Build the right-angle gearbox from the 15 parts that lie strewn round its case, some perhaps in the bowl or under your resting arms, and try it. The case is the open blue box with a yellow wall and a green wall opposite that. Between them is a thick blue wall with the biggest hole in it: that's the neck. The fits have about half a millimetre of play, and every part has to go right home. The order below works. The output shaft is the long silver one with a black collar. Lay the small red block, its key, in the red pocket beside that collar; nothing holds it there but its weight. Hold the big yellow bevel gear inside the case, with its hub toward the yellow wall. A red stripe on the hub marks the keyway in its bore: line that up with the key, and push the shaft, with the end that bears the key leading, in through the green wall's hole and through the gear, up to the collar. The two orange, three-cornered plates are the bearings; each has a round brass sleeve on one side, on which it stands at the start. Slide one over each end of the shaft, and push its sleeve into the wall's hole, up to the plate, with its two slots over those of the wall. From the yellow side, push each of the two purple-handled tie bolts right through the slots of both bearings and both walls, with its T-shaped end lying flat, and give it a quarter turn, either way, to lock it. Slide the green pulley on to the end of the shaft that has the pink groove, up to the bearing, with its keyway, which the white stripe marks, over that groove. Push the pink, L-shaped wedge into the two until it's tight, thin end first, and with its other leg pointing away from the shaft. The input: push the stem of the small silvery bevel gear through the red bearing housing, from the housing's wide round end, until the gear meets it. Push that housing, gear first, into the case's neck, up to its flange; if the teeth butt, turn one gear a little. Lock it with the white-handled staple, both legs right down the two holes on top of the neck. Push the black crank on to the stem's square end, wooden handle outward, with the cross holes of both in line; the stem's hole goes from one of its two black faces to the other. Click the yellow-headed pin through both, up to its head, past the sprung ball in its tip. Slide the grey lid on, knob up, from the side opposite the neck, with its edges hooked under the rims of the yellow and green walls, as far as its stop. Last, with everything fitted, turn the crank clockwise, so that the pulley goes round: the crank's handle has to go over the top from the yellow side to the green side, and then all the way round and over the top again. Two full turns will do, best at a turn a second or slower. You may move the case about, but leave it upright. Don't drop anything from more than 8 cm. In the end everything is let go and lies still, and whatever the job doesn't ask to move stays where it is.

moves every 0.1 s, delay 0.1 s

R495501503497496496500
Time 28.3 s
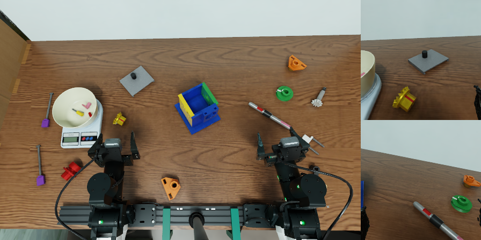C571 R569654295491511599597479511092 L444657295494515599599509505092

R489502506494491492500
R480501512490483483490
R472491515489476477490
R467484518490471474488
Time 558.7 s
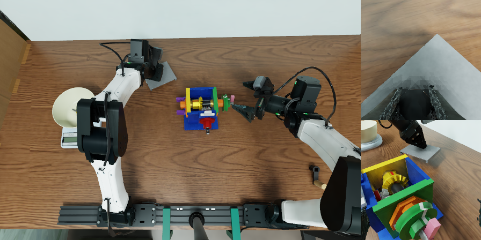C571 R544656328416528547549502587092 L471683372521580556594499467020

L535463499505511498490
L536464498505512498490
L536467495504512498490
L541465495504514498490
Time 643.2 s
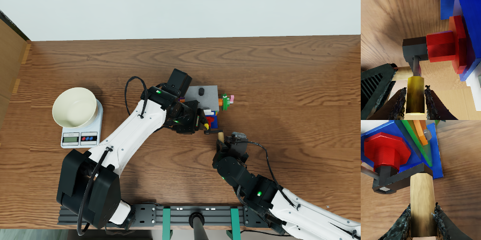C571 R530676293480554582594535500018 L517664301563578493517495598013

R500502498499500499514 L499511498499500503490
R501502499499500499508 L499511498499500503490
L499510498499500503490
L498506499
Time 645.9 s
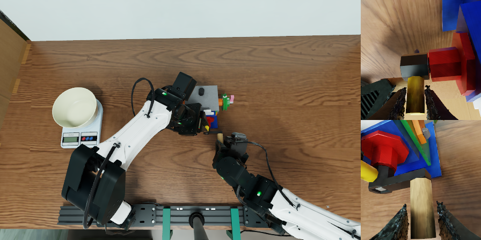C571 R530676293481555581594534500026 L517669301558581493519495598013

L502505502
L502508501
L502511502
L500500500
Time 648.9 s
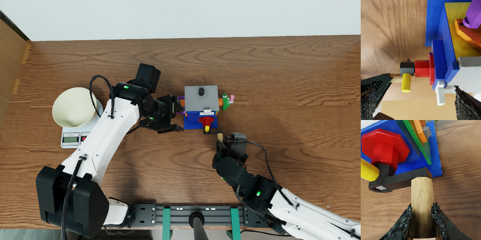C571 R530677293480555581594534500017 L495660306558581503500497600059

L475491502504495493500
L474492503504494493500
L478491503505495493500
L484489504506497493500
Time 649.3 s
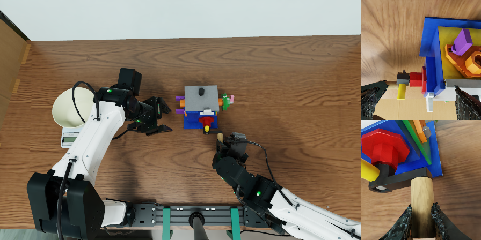C571 R530677293480555581594534500017 L486663306559580506491499600060

L488489504506498494500
L491489504506499494500
L493489503506499494500
L494489503506499495500
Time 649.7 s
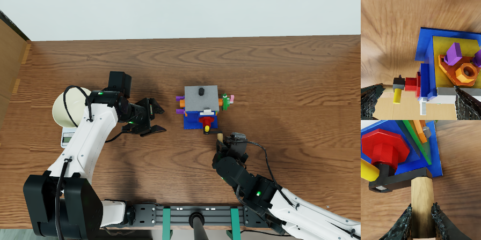C571 R530677293480555581594534500017 L481664307560579509487499599060

L495489503506499495500
L495488504506499495500
L494488504506499495500
L497487503506500495500
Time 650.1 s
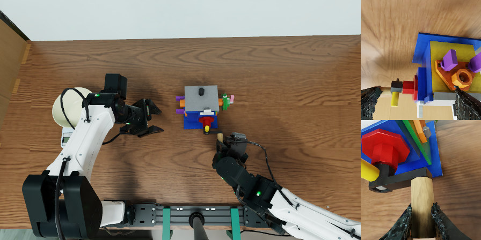C571 R530677293480555581594534500017 L478666307561579510484499599060

L499486503506500495500
L501485503506501496500
L501485503506501496500
L501485503506501496500
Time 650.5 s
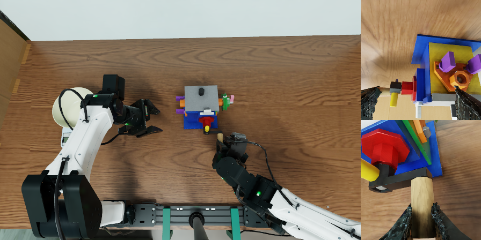C571 R530677293480555581594534500017 L477666307561579511484499599060

L501485503506501496500
L501485503505500496500
L501485503505500496500
R502507500 L501485503505500496500
R504514500499500499490 L501485503505500496500
R499521498 L501485503505500496500
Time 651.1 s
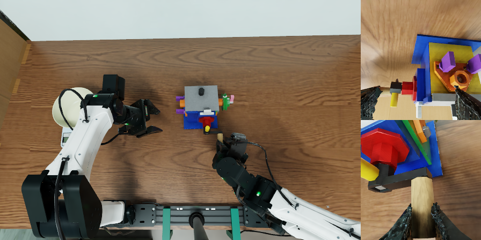C571 R530678293480555581594534500017 L477666307561579511484499599060

R494525497 L501485503505500496500
R484521499500499500490 L502487503505500496500
R477514501 L502490502504501497500
R474510501 L501494502
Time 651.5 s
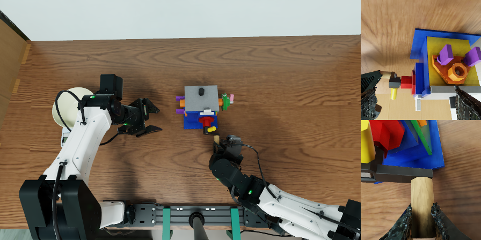C571 R527685293480555581594534500017 L478663307563576513484496599060

R470506501 L500497502
R467502500 L500497502
R466498500 L500498501
R465492499 L500498502
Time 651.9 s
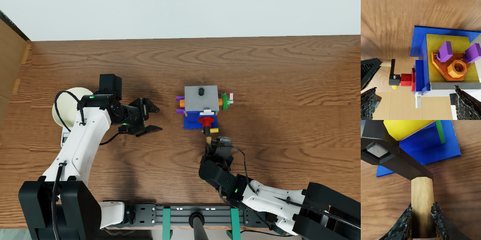C571 R520689293482555581595532500017 L478663307564576514484496599060

R466486499 L500498501
R467477499501499504490 L500498502
R468470500502499505490 L500498501
R473465500502500505490 L500498501
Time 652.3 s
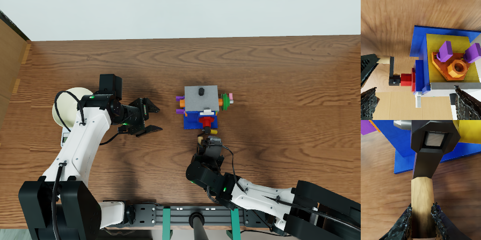C571 R511686293482556581595531500017 L478663307564576514484496599060

R478461500502500505490 L500498502
R485457502502500506490 L500498502
R492456503503501506490 L500498501
R501458504503501505490 L500498502
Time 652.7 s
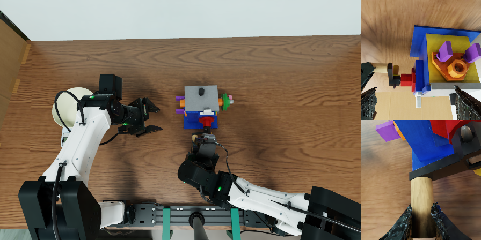C571 R508679293481557580595531501017 L478663307564576514484496599060

R508460505503502504490 L500498502
R517471503502502501490 L500498501
R525481501500501499490 L500498501
R528488501 L500498502
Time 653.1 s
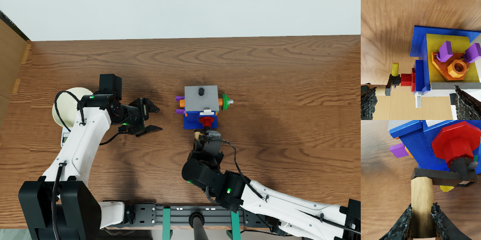C571 R511669292480555581594534500017 L478663307564576514484496599060

R531493501 L500498502
R530499501500500498490 L500498501
R529504500 L500498501
R528511500 L500498502
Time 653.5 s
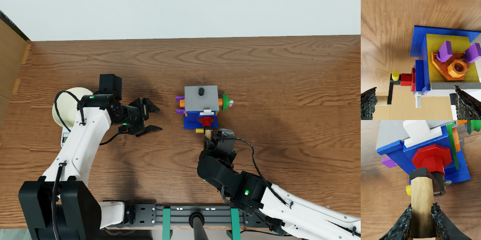C571 R520666293480554581594535499017 L478663307564576514484496599060

R527516500 L500498502
R523522500499499498490 L500498501
R520526500498499497490 L500498502
R513529500498498497490 L500498502
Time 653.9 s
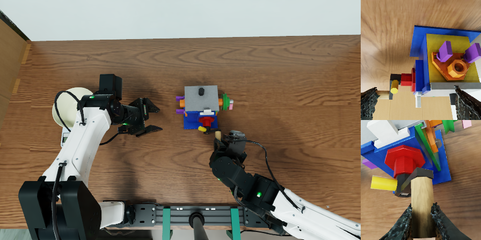C571 R529672293481555582594535498017 L478663307564576514484496599060

R507529499498498497490 L500498501
R501531498498498497490 L500498501
R495530496498498497490 L500498502
R486523498499498499490 L500498501
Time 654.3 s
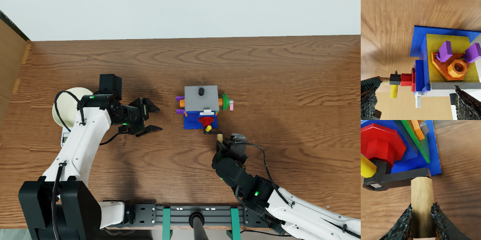C571 R530680293481554582594535499017 L478663307564576514484496599060

R480517501500499500490 L500498501
R476512501 L500498501
R472508501 L500498502
R468503501 L500498502
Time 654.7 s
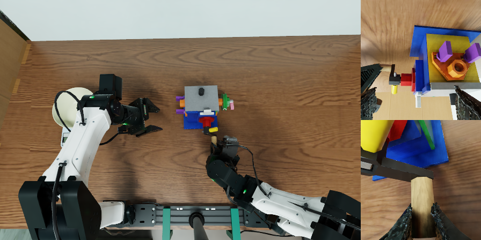C571 R524688293481555581595532500017 L478663307564576514484496599060

R466500500 L500498501
R466493500 L500498502
R466488500 L500498502
R467480500501499503490 L500498501
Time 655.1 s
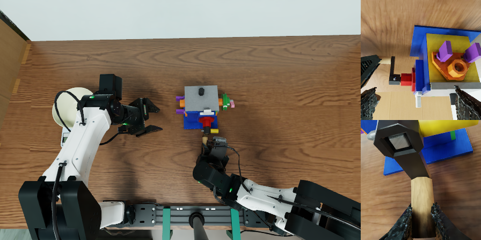C571 R516688293482555581595532499017 L478663307564576514484496599060

R468473500501499504490 L500498501
R473467500502499504490 L500498502
R476463500502500505490 L500498502
R482458501503500506490 L500498502
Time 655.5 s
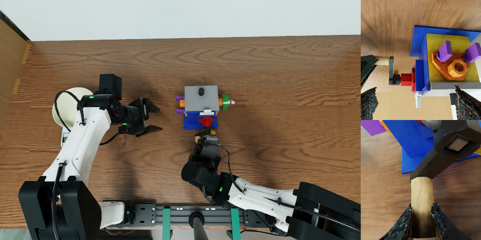C571 R509683293482557580596529500017 L478663307564576514484496599060

R488455502503500506490 L500498501
R498456504503501506490 L500498502
R505459505503502505490 L500498502
R516470503501502502490 L500498501
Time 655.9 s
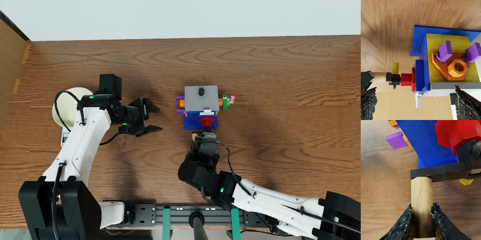C571 R508674292480556580595533501017 L478663307564576514484496599060

R523479501500501499490 L500498501
R527485501 L500498501
R529491501 L500498502
R530498501 L500498502
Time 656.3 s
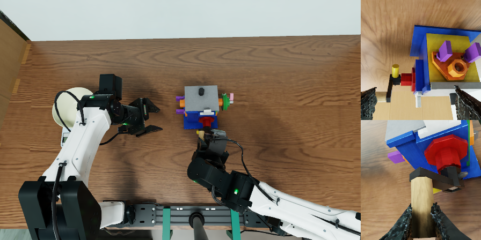C571 R514667293480555581594535500017 L478663307564576514484496599060

R529502501500499498490 L500498501
R528509500 L500498501
R527514500 L499498501
R524520500499499497490 L500498501
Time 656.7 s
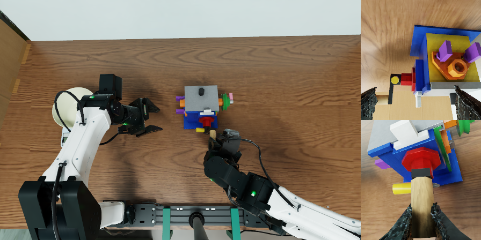C571 R523667293480554582594535500017 L478663307564576514484496599060

R521524500498499497490 L500498501
R515529500498499497490 L500498501
R509530499498498498490 L500498501
R502531498498498497490 L500498501
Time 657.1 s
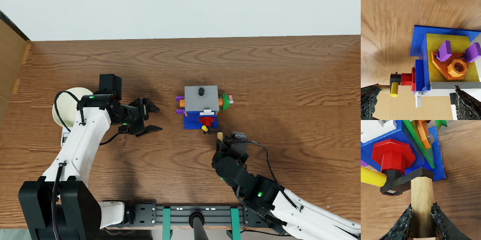C571 R530675293481554582594535499017 L478663307564576514484495599060

R497530496498498497490 L500498501
R491527497498498498490 L500498501
R487524497
R483516499500499499490
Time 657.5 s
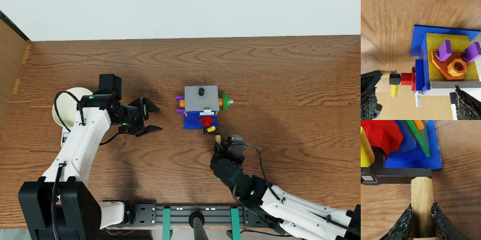C571 R528684293480555581594534500017 L478663307564575514484495599060

R483509500
R482503501500500500490
R482501501
R484499501500499502490
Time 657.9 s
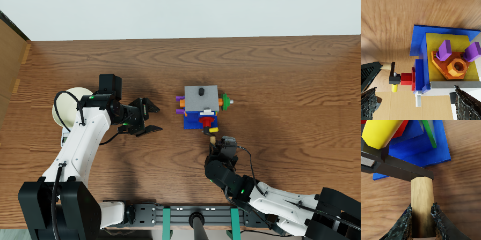C571 R524688293482555581595532500017 L478663307564575514484495599060

R485498501
R484497501
R484497501
R488498501
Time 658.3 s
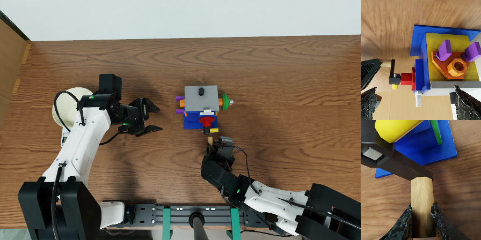C571 R522688293481555581594533499017 L478663307564575514484495599060

R493499500500499501490
R495499500
R495499500
R495499500
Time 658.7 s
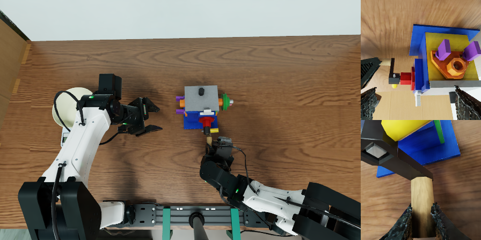C571 R521688293481555581594533500017 L478662308564575514484495599060

R495499500
R495499500
R495499500
R495499500
R496499500
R496499500
R496499500
R496499500
R497499500
R497499500
R497499500
R497498500
R497499500
R497498500
R497498500
R497498500
R497498500
R497498500
R497498500
R498499500
R498499500
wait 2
R499499500500500500514
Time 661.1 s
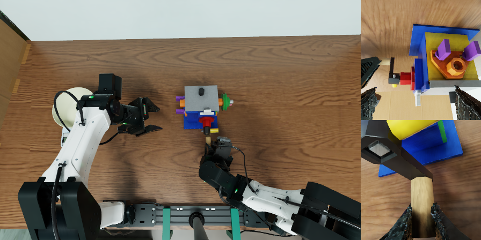C571 R521688293481555581594533500017 L478662308564575514484495599060

R499499499500500500514
R500499499500500500526
R501499501500501501517
R502498501500501501508
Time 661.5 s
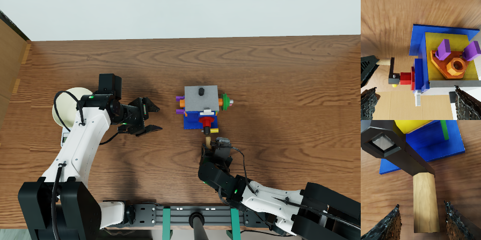C571 R520689292480555581594533501042 L478662308564575514484495599060

R502497499
R504492491
R506485484
R509475481503502503500
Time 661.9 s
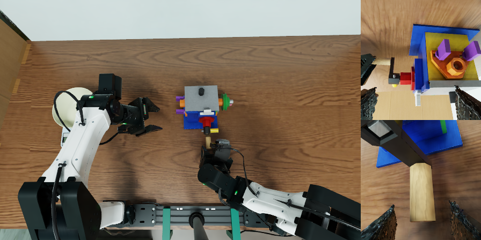C571 R520688288479558579595531502046 L478662308564575514484495599060

R514472481504503503500
R526465497508502499500
R537459513512500496500
R550460526516496489500
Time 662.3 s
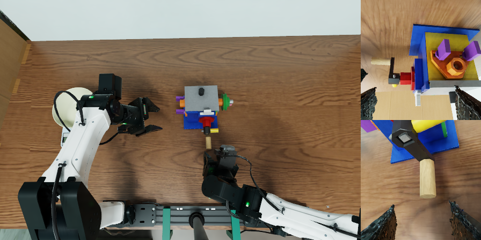C571 R524676285476553582594534505046 L478662308564575514484495599060

R559469530516492480500
R560482530515487474500
R556490529515482471500
R541502521512480473500
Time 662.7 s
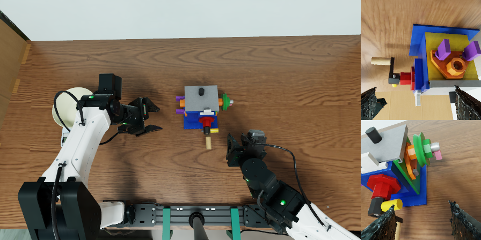C571 R547662298485538591597522507046 L478662308564575514484495599060

R524508514509478476500
R504513503504480483500
R495514497500485489500
R492513495499489493500
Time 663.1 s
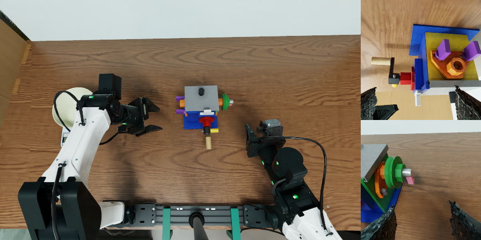C571 R554661303478533592597503522046 L478662308564575514484495599060

R498512496499495496500
R502511497499498497500
R504510498
R505510498
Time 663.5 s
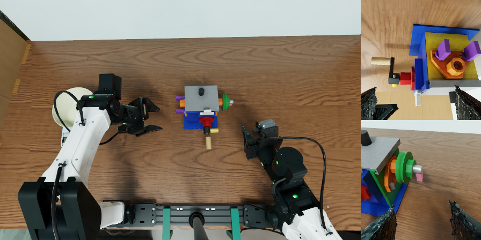C571 R552661302474534591596501527046 L478662308564575514484495599060

R505510498
R505510498
R505510498
R505510498
R505510498
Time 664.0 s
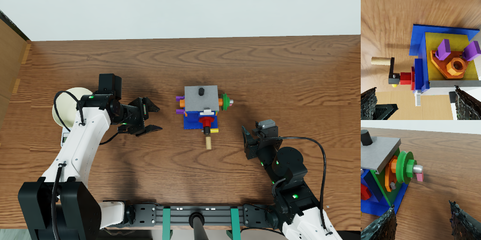C571 R552662302474534590596500527046 L478662308564575514484495599060

R504508498
R502505499
R501502500
hold
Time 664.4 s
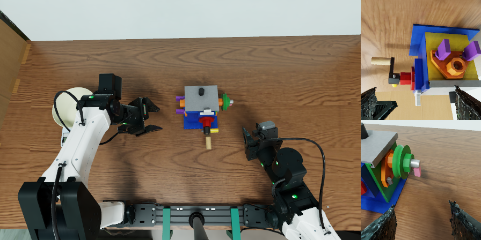C571 R553663302475535590596500527046 L478662308564575514484495599060

R501502500
R501502499
R501502499
hold
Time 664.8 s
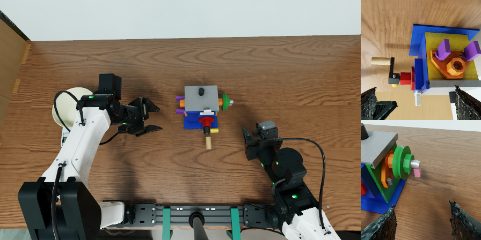C571 R553663302475535590596500527046 L478662308564575514484495599060

hold
hold
hold
hold
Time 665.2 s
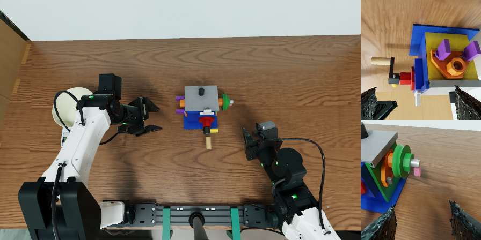C571 R553664302475535590596500527046 L478662308564575514484495599060

hold
hold
hold
hold
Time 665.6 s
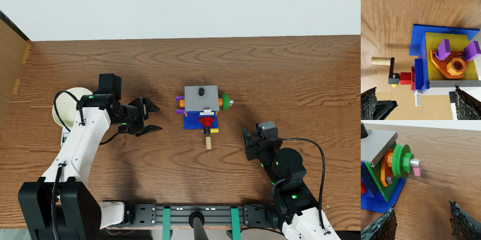C571 R553664302475535590596500527046 L478662308564575514484495599060

done
